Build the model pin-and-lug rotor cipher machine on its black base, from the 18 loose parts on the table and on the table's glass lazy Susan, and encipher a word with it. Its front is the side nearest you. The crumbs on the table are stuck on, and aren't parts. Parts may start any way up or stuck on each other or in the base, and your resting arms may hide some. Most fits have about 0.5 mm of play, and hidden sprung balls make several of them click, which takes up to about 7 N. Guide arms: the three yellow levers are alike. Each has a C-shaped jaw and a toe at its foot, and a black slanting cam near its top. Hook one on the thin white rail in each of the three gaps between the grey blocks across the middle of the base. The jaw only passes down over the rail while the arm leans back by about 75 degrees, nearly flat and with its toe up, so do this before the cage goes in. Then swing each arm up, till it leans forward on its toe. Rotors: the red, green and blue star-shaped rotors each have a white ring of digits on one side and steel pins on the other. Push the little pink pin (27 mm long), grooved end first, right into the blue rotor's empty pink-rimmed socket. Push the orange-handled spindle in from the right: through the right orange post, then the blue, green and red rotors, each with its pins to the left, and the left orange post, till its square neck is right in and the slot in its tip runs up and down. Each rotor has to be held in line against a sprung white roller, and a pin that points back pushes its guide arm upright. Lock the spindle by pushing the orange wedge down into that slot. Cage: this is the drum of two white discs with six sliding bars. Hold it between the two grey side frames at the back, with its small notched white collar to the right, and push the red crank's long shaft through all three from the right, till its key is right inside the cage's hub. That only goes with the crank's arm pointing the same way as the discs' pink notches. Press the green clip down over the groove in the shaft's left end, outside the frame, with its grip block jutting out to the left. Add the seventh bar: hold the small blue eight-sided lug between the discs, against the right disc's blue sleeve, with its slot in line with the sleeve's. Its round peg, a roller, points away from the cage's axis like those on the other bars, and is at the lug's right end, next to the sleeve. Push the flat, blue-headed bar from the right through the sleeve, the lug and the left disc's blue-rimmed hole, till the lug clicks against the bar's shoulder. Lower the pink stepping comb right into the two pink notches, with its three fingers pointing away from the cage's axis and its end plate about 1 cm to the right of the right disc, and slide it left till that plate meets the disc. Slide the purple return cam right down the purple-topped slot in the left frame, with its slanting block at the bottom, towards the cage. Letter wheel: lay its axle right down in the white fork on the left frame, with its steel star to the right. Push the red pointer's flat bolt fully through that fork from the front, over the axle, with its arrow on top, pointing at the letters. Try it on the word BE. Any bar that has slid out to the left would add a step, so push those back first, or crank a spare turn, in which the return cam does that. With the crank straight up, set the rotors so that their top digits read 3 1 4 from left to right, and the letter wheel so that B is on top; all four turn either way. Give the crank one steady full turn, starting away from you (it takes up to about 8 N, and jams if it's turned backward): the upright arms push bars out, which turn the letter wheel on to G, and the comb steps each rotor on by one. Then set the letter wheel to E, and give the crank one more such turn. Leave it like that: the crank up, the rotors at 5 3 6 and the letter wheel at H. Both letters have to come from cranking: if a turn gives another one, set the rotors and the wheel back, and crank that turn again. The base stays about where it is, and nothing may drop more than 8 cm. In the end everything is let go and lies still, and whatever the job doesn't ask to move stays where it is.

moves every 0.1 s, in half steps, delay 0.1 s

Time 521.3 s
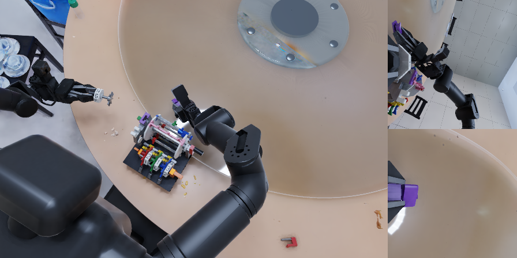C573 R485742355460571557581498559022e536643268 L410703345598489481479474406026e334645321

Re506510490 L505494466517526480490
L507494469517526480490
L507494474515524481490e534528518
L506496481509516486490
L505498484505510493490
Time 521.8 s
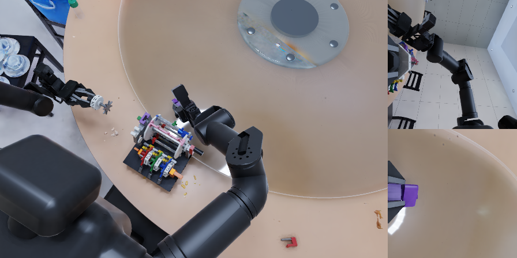C573 R485742355460571557581498559022e536644267 L412701338589477460457492410026e341652325

L504498487503508494490
L506498486503508494490
L504498487504506495490
L503496487504506495490
L504496487503508494490e497512490
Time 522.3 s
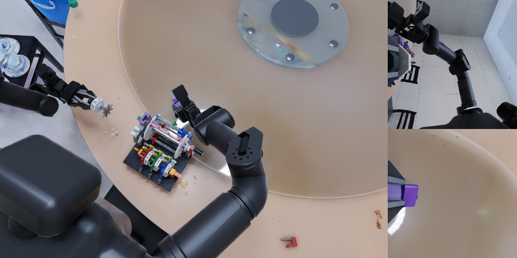C573 R485742355460571557581498559022e536644267 L412700336585475455452497412026e343654326

L505498488502506495490e497514490
L500500496
L498502496
L498502496
L498502496
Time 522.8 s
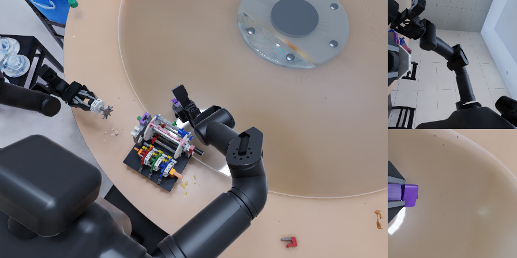C573 R485742355460571557581498559022e537643267 L413699334584473452450499413026e343655325

L498502496
hold
R500492500
R500484500
R502458504
R502438504
R501452506
R501480506
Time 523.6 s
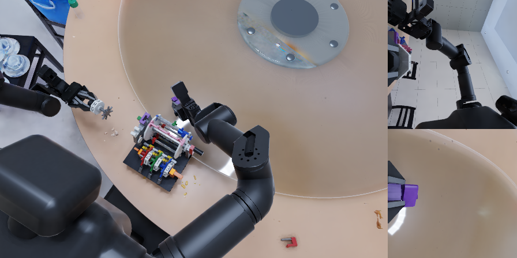C573 R485734354460571557581498559022e539638266 L413699334584473452450499413026e343655325

hold
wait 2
R499484498492510506490
R496468493485520515490
R491458496484524517490
R491464496482524518490
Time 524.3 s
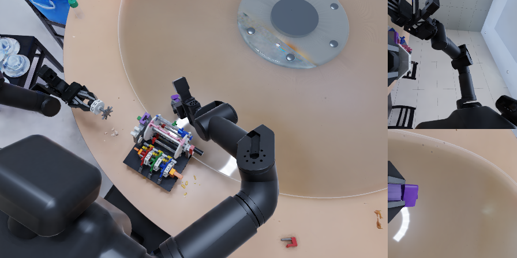C573 R484729353461574555587510548022e541635264 L413699334584473452450499413026e343655325

R490466494482526518490
R492464493482526518490
R488464490481524519490
R489464492482526518490
R489466492482526518490
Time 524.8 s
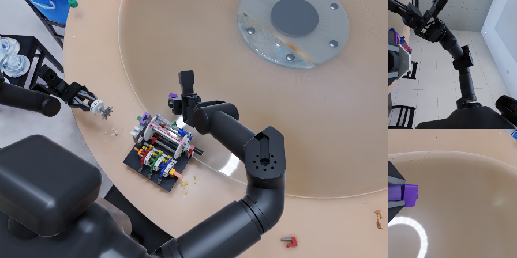C573 R482721350461577551592534519022e543633262 L413699334584473452450499413026e343655325

R487468489481524519490
R487466489481526516490
R487466489481526516490
R486466487482526518490
R487468489482526518490
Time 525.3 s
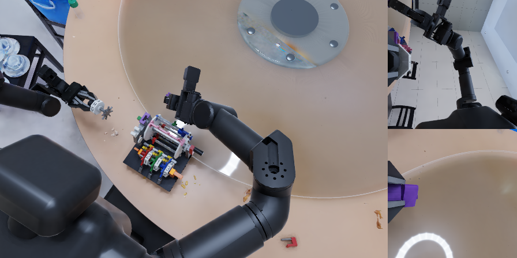C573 R479713346460579546586550490022e546632259 L413699334584473452450499413026e343655325

R485470485481526519490
R485470485481526519490
R485470485481526519490
R483472484482526518490
R485472483482526518490
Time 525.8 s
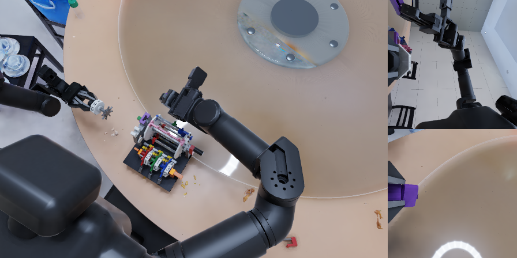C573 R475706343457580542572558463022e548633255 L413699334584473452450499413026e343655325

R484474481481524519490
R485474483481526519490
R485474483481526519490e507536478
R484476481481526519490e506546477
R482478482482528521490
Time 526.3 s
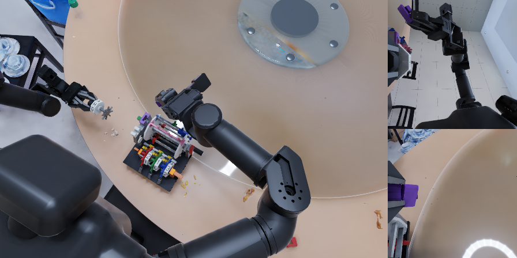C573 R472700338453580538550560437022e550638251 L413699334584473452450499413026e343655325

R479478482481526519490
R482480482481524519490
R482480482481526519490e487584475
R481484481480528522490
R476484481481526524490
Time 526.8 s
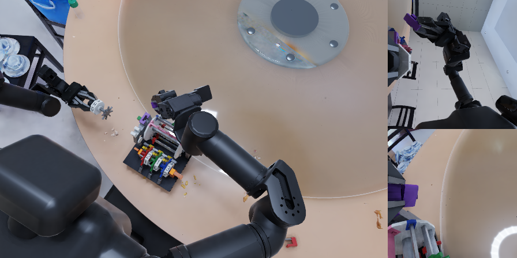C573 R468695334449578536523553418022e548650246 L413699334584473452450499413026e343655325

R480484483480524522490
R480486483480526522490
R480486483482526521490
R482490482479526520490
R483490484479526520490e461556498
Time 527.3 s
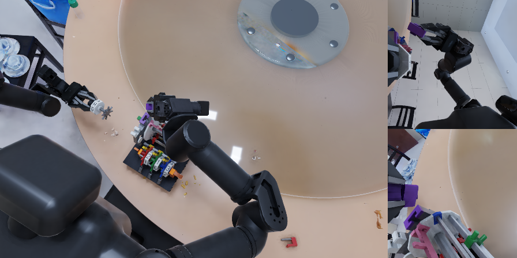C573 R465693330444576535494538408022e541665244 L413699334584473452450499413026e343655325

R484492486482526521490
R482494487482526521490
R485496488481526519490
R485496488482526521490e446550501
R487502489480526522490e442552496
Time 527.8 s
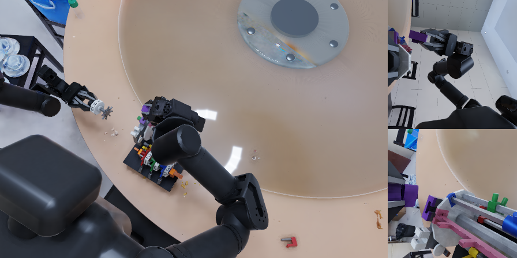C573 R462691327441572536466518408022e532676244 L413699334584473452450499413026e343655325

R485506488478526523490
R489508492485518515490
R494510497493510508490
R496512497496506505490e468526490
R496510497497504504490e465528489
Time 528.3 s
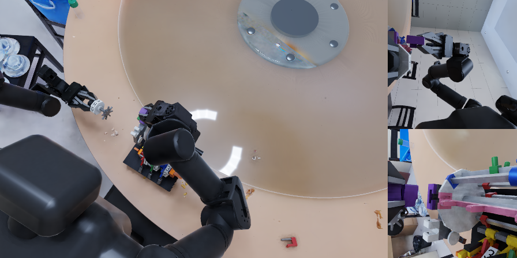C573 R461694326438569537452504412022e523684243 L413699334584473452450499413026e343655325

R490512494496504505490
R495512496496504505490
R496512497496504505490
R497508499
Re487508497
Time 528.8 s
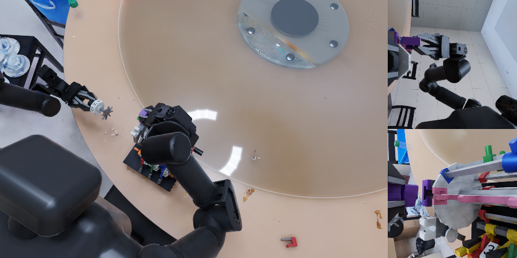C573 R459696324437569536450500414022e519687241 L413699334584473452450499413026e343655325

Re488506499
hold
hold
hold
hold
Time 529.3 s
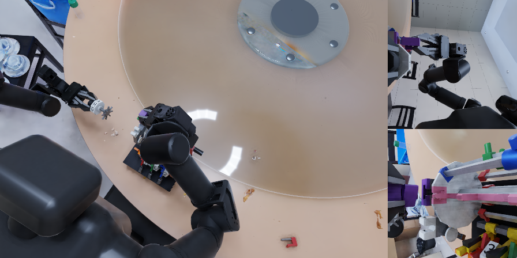C573 R459696324437569536449499414022e518688241 L413699334584473452450499413026e343655325

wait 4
R502504499497500495490
R504508498494500492490
R504508498494498492490
R502506499
R502502499
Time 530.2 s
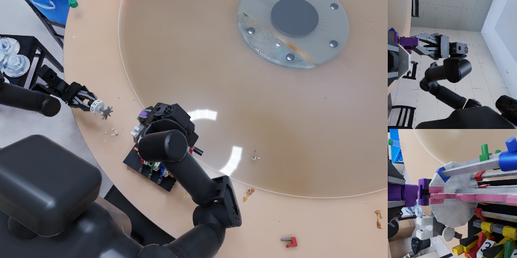C573 R460697324440572534450499413022e519686243 L413699334584473452450499413026e343655325

hold
hold
R502502499
R502504499
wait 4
R500504500
R500506500
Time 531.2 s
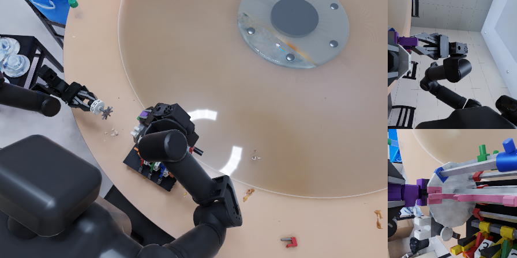C573 R460698324440572534450499413022e519686243 L413699334584473452450499413026e343655325

R501508502
R501508502
R500508500
R502508499
R503508501
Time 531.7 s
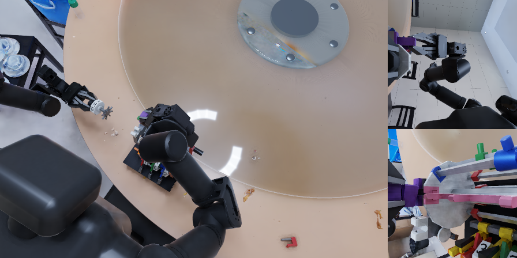C573 R460700324440572534450499413022e519687242 L413699334584473452450499413026e343655325

R502508499
R502508499
R502506499
R502504499
R502504499
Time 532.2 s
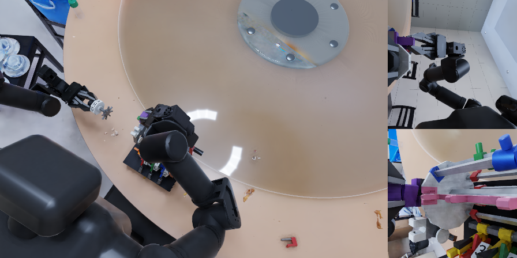C573 R460701324440572534450499413022e518687241 L413699334584473452450499413026e343655325

R502504499
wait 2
R502512499
R502520499
R502518499
R502514499
R502514499
R502512499
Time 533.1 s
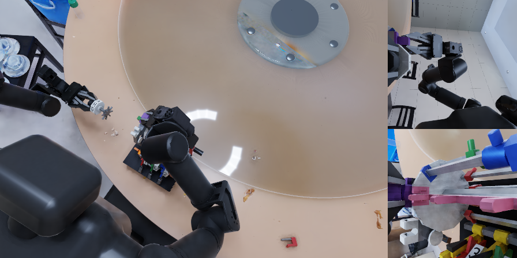C573 R460705324440572534450499413022e518688239 L413699334584473452450499413026e343655325

R502510499
R502508499
R502506499
R501506497
R503508496
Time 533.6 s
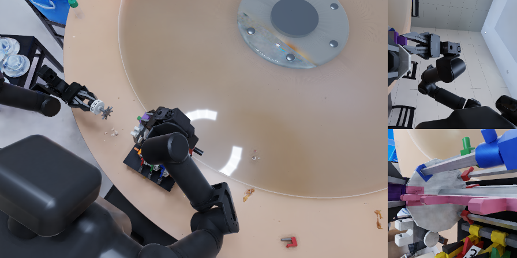C573 R460706324440572534450499413022e517689238 L413699334584473452450499413026e343655325

R503510496
R503512494496502500490
R502512495
R502510495
R502510495
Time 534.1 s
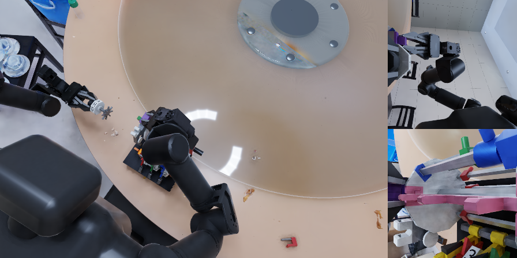C573 R460706324440572534450499414022e517689238 L413699334584473452450499413026e343655325

R502510495
R502510495
R502510495
R502510495
R502510495
R502510495
R502510495
R502510495
R502510495
R502510495
R501508497497500499514
R500504500500500500514
R500502500500500500512
R498496501
R498496501
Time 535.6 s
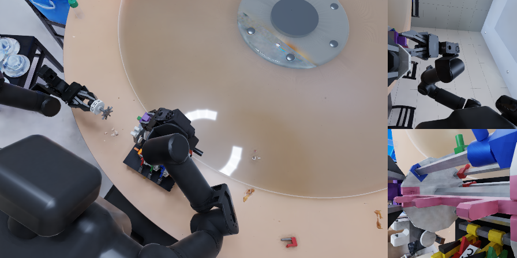C573 R460707324440572534449498414034e517689237 L413699334584473452450499413026e343655325

R499496503
R499496503
R499496503
R498496501
hold
hold
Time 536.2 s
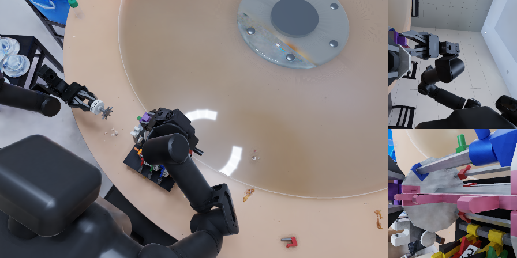C573 R460707324440572534450498414034e517689237 L413699334584473452450499413026e343655325

hold
hold
R509488495
R520476490
R528470488
R525470487
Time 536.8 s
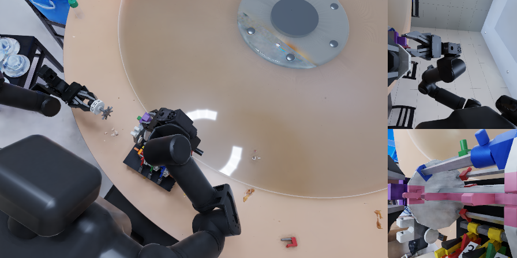C573 R463703322440572534450499414034e520688236 L413699334584473452450499413026e343655325

R528466481505492497466
R534462474512486496466
R527476479520478494476
R511492483523472493495
R504502482522472491500
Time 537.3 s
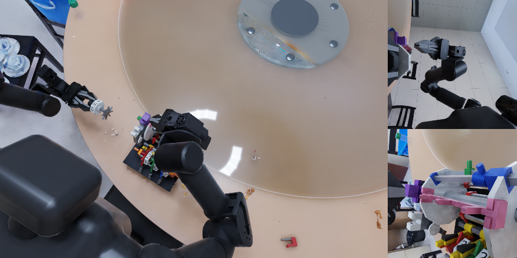C573 R468696318437570534464512408000e527685230 L413699334584473452450499413026e343655325

R504502482522470491500
R503502480523470493500
R506504481523472493500
R503508480520472492500
R503508480520472492500e512494471
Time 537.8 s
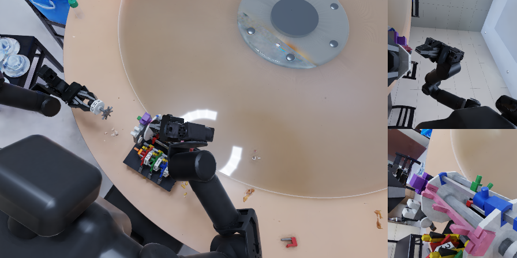C573 R468696313434568531492535407000e532683221 L413699334584473452450499413026e343655325

R503506480522470491500e510492472
R502508478522472491500
R502510478522472491500
R501510479520470492500
R501510479520470492500
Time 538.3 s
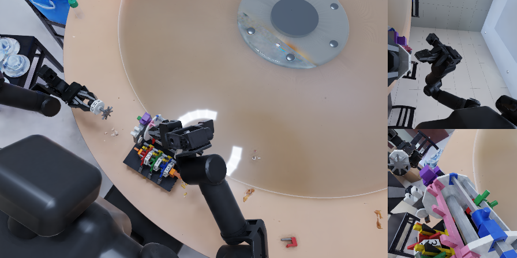C573 R468696308431567527520553418000e536681215 L413699334584473452450499413026e343655325

R501510479523470493500
R500512478523472493500
R500512478522472491500
R497512477522470491500e520480503
R498512479522470491500e519480506
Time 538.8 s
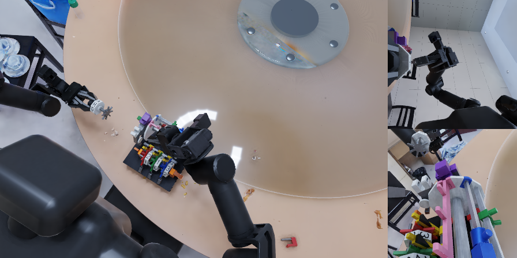C573 R466698303428566523543567440000e539677214 L413699334584473452450499413026e343655325

R500512478522470491500
R496512479522470491500
R496512479522472491500
R496510479523470493500
R495512478523470493500
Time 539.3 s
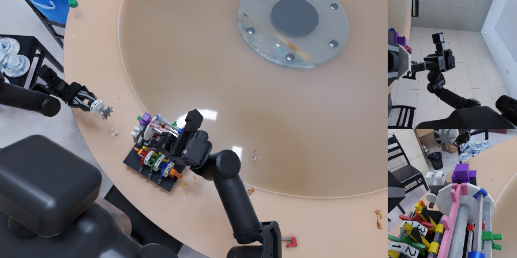C573 R465700297428568517562573470000e541675217 L413699334584473452450499413026e343655325

R494514480523470493500
R493512479523470493500e508488516
R494512480523470493500e508488516
R498514479524470490500
R494512480522470491500
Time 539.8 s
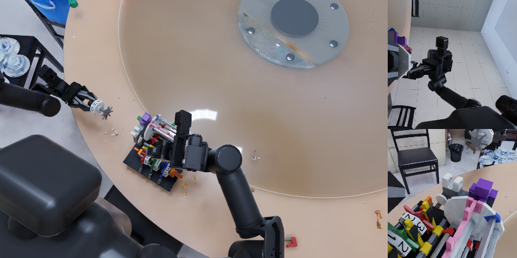C573 R464704291430570512571570508000e542674221 L413699334584473452450499413026e343655325

R493510483523470493500
R494510485523470493500
R496512484523472493500e501498511
R494512485523472493500e505494509
R497512481524470490500
